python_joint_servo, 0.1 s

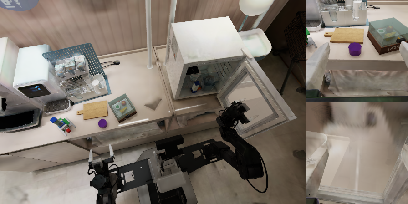R joints -10 61 -15 -45 -72 -1, 139 -531 316, 15 -99 -5, -99 -15 1, 98. L joints -1 21 0 -19 1 0, 165 330 240, 99 -1 -11, -1 -100 -1, 98. Camera -51 93 1136, 41 -12 -90, -28 -96 0
right.servo_j([-0.170, 1.056, -0.266, -0.782, -1.258, -0.009])
right.gripper.move(0.098)
left.servo_j([-0.020, 0.373, -0.005, -0.334, 0.012, -0.002])
left.gripper.move(0.098)

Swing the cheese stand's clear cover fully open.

right.servo_j([-0.170, 1.057, -0.266, -0.782, -1.258, -0.010])
left.servo_j([-0.155, 0.821, -0.037, -0.674, 0.134, -0.005])
